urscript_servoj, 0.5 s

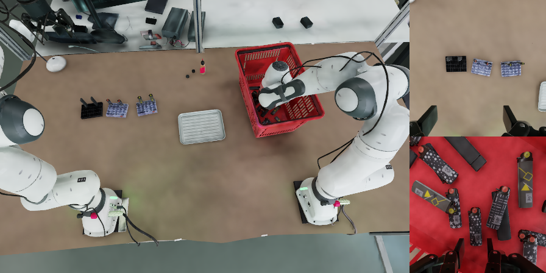R joints 6 22 15 -132 -4 155 73, 487 -311 46, 0 6 -100, -75 -66 -4, 35. L joints 10 4 -10 -78 1 81 -4, 556 552 531, -1 -1 -100, 10 -99 1, 88. Camera -175 15 1166, 41 -1 -91, -5 -100 -1
servoj([0.1134, 0.3845, 0.2608, -2.3060, -0.0691, 2.7041, 1.2817]) # right
rq_move(153) # right
servoj([0.1765, 0.0646, -0.1728, -1.3571, 0.0121, 1.4114, -0.0756]) # left
rq_move(0) # left

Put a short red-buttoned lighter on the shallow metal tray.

servoj([0.1141, 0.3959, 0.2565, -2.2927, -0.0658, 2.6977, 1.2680]) # right
rq_move(151) # right
